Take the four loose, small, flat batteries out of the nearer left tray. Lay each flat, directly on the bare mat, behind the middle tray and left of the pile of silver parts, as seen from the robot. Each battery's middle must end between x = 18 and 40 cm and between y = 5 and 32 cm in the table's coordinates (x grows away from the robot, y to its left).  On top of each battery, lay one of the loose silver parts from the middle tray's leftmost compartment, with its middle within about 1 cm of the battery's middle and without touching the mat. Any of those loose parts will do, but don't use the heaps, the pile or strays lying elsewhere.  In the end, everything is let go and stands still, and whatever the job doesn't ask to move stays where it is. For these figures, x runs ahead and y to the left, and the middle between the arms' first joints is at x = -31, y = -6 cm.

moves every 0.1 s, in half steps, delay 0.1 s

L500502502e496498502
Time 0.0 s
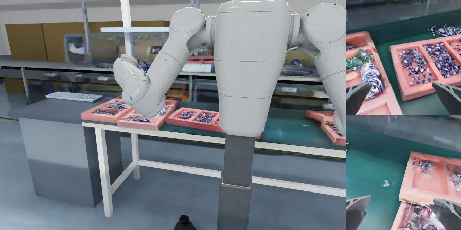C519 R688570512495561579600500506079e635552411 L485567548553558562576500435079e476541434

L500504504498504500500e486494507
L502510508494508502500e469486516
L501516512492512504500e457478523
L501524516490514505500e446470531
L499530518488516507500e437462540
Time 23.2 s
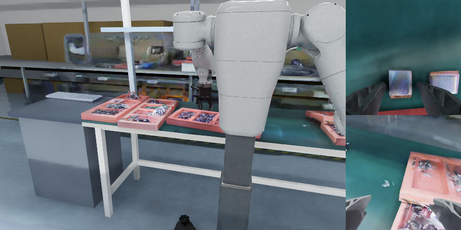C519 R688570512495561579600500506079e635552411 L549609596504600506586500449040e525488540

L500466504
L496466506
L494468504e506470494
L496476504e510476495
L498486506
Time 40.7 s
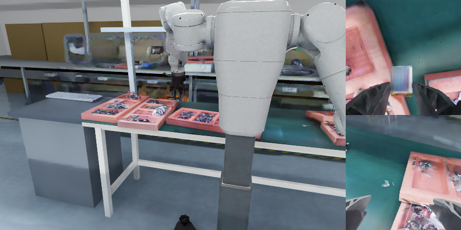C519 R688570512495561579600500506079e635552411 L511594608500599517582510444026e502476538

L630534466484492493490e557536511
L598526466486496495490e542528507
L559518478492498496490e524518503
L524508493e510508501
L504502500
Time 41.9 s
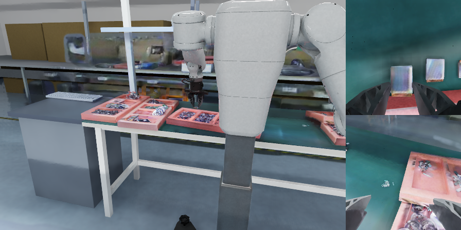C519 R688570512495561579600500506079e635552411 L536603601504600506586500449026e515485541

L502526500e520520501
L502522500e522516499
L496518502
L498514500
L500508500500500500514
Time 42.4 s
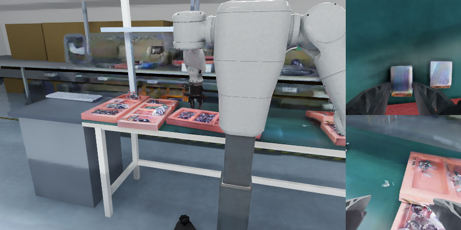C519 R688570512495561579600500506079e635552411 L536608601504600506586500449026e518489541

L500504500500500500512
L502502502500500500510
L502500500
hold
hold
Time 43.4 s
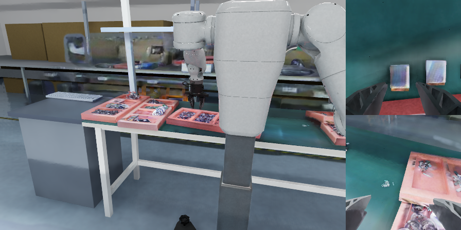C519 R688570512495561579600500506079e635552411 L537605601504600506586500448037e518486541

L496478502e510478497
L496488502
hold
hold
hold
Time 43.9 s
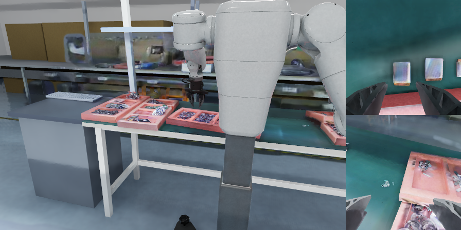C519 R688570512495561579600500506079e635552411 L536601601504600506586500449037e517482540

hold
L472494506500496502500e488496499
L397482520502484504500e456486499
L298466524504470506500e410476495
L225458503502460508500e377468483
L202462462498456504500e362472470
L214476419494454502500e362480456
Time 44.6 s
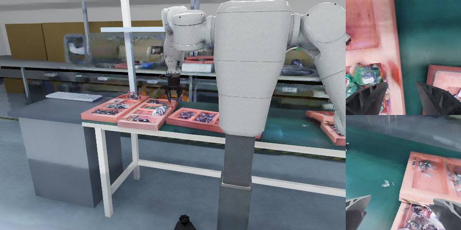C519 R688570512495561579600500506079e635552411 L494595603499600507595503468037e500478538

L258494387490456497500e377490448
L328506387490464493500e405498452
L399508420494478496500e442502466
L462504466496492498500e477500487
L494500494
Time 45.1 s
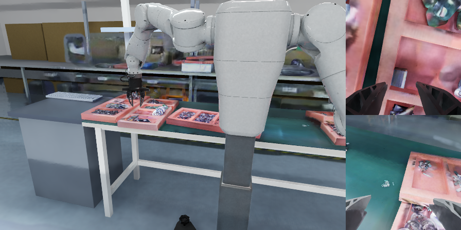C519 R688570512495561579600500506079e635552411 L448594580500600500600500497037e476476528

hold
hold
hold
L502512504500500500463
L504522508500500500463
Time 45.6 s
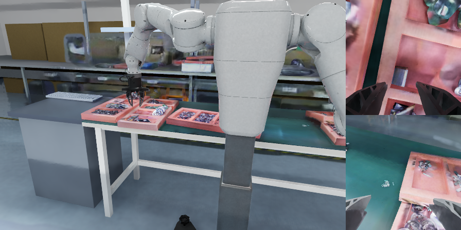C519 R688570512495561579600500506079e635552411 L447594581500600500600500497030e476477528

L505528510500500500478
L506518508
L507516510
L507520514
L507526512
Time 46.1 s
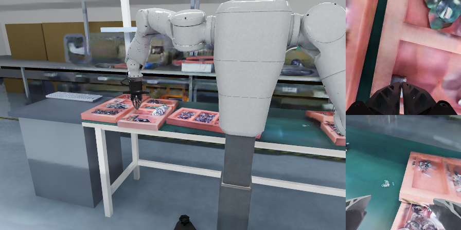C519 R688570512495561579600500506079e635552411 L449599583500600500600500497000e477482530

L506518506
L504516502
L502520504
L500518502
L500512502
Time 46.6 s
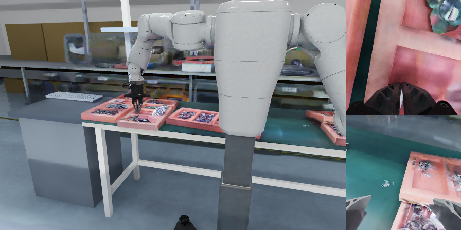C519 R688570512495561579600500506079e635552411 L449604584500600500600500497000e478487531

L500504492
L499502482
L497500480
L497500484
L500500492
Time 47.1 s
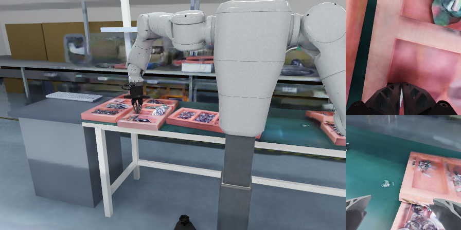C519 R688570512495561579600500506079e635552411 L449605582500600500600500497000e477486531

L502502494
L508502494
L512502493
L517500491
L517500491
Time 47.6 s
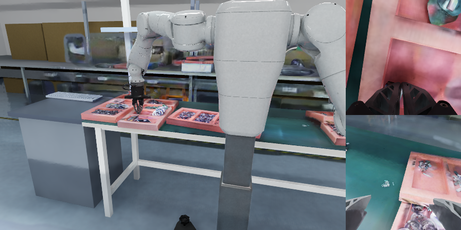C519 R688570512495561579600500506079e635552411 L451605581500600500600500497000e477484531

L515500489e490488493
L515500489e489488491
L510490493
L504478498
L500474502
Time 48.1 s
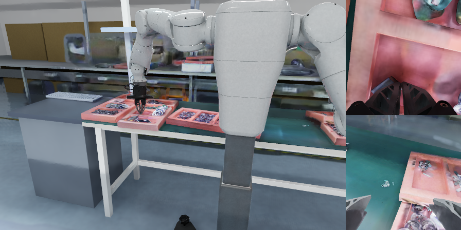C519 R688570512495561579600500506079e635552411 L454604579500600500600500497000e476481529

L496482500500516500536
L492490498500532500536
L492492500500536500526
L494490500500536500507
L492490502502536502500
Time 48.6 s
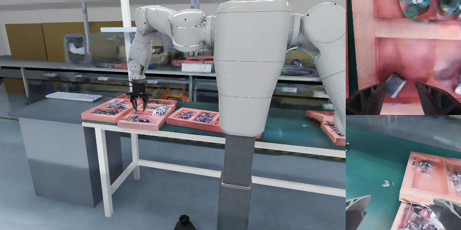C519 R688570512495561579600500506079e635552411 L452600579501600500597499475036e476478529

L492490500502538502500
L496490498500538500500
L494490498498536500500
L492492500500538500500
L490490501502538500500
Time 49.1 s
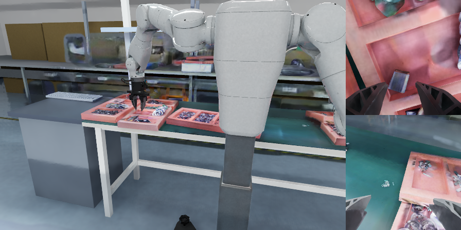C519 R688570512495561579600500506079e635552411 L451598578500600500582500443036e477476529

L494492502500520500500
hold
hold
hold
hold
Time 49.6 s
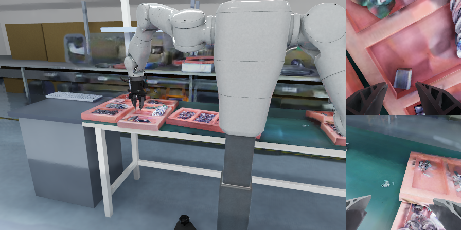C519 R688570512495561579600500506079e635552411 L450597578500600500574500433036e478476529

L502506498500510500500
L504512496500518500500
L506514494500518500500
L504510494500510500500
L500510496
L500510498
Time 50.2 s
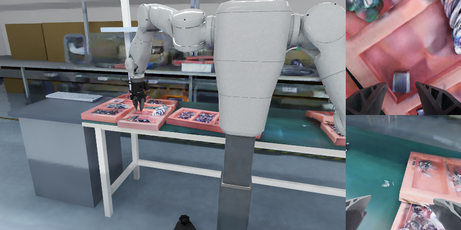C519 R688570512495561579600500506079e635552411 L451599578500600500567500425036e478477530

L500510500
L500510502
L500510502
L500508500
L500508500
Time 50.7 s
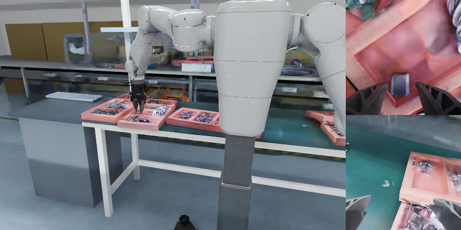C519 R688570512495561579600500506079e635552411 L451602578500600500566500425036e479479531

L500508500
L498508500
L498508502
L498510500
L500510500
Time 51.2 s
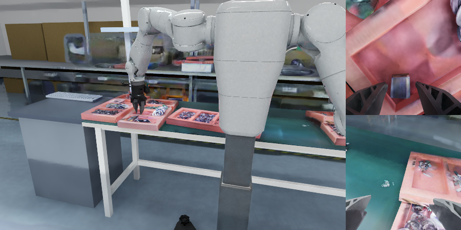C519 R688570512495561579600500506079e635552411 L451603578500600500566500425036e479480531

L500506500
L500506502
L498508502
L498506500500500500464e488506493
L498502500500500500464e488502493
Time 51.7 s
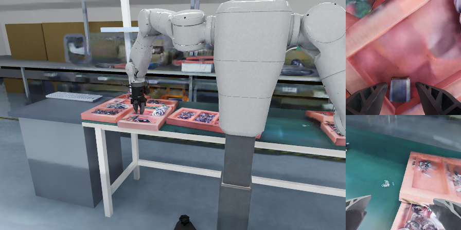C519 R688570512495561579600500506079e635552411 L451605578500600500566500425029e479482531

L500500502502498500478
L500500500500500500480
L500500500500500500480
L500502500500500500480
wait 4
L502480502e502484498
L504434504e506446492
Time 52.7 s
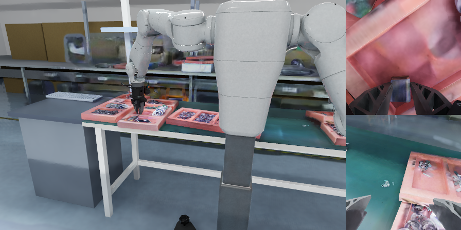C519 R688570512495561579600500506079e635552411 L451605578500600500566500425021e478481530

L502396504e511416485
L498406502e509426483
L496454498e503462488
L498488496
L500498496
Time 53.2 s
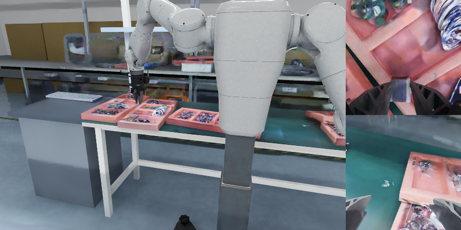C519 R688570512495561579600500506079e635552411 L451589578500600500566500425021e479469528

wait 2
L513498517504498500490e504500502
L548502561512494499490e519506513
L603506612522490497490e542514529
L652512637528484496490e562522538
L695522628525480491490e572532540
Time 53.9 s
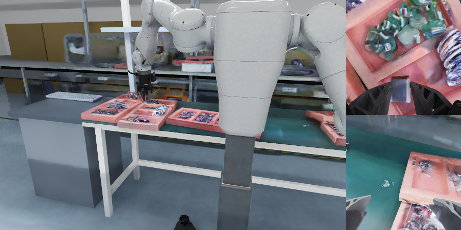C519 R688570512495561579600500506079e635552411 L464589594500599512572508431021e485471531

L721532596515480487490e576542539
L729542556505480484490e576548533
L709544517497482484490e569548526
L671540492491488485490e553540517
L605526486493494490490e533528510
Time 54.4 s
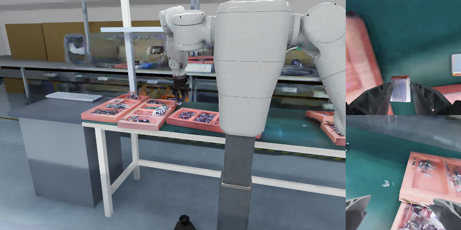C519 R688570512495561579600500506079e635552411 L516598610508598520585504447021e502480539

L544510495e514512503
L508502500
hold
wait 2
L500512500
L500524500
